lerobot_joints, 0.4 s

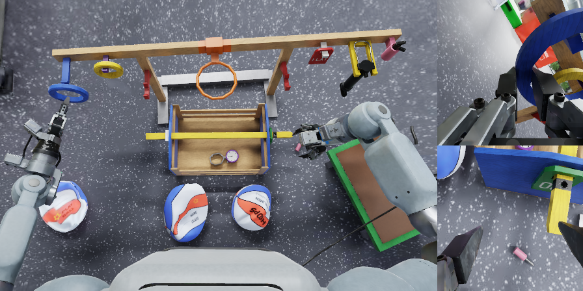R joints -41 34 -6 88 -9 4 -73, 398 -276 208, 0 41 -91, 97 23 10, 77. L joints 90 -37 -35 -86 -110 1 24, 512 474 347, 98 -16 -13, 3 -51 86, 15. Camera 155 -8 1213, 24 1 -97, 0 -100 -1
{"right_j1.pos": -41.2, "right_j2.pos": 33.7, "right_j3.pos": -6.2, "right_j4.pos": 88.1, "right_j5.pos": -8.7, "right_j6.pos": 3.5, "right_j7.pos": -72.9, "right_grip.pos": 76, "left_j1.pos": 90.5, "left_j2.pos": -36.9, "left_j3.pos": -34.7, "left_j4.pos": -86.3, "left_j5.pos": -110.3, "left_j6.pos": 1.1, "left_j7.pos": 24.3, "left_grip.pos": 14}

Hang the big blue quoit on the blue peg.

{"right_j1.pos": -36.2, "right_j2.pos": 40.3, "right_j3.pos": -7.5, "right_j4.pos": 72.6, "right_j5.pos": 3.3, "right_j6.pos": 4.9, "right_j7.pos": -73.6, "right_grip.pos": 76, "left_j1.pos": 90.2, "left_j2.pos": -36.5, "left_j3.pos": -35.0, "left_j4.pos": -85.7, "left_j5.pos": -110.5, "left_j6.pos": 1.4, "left_j7.pos": 24.4, "left_grip.pos": 0}
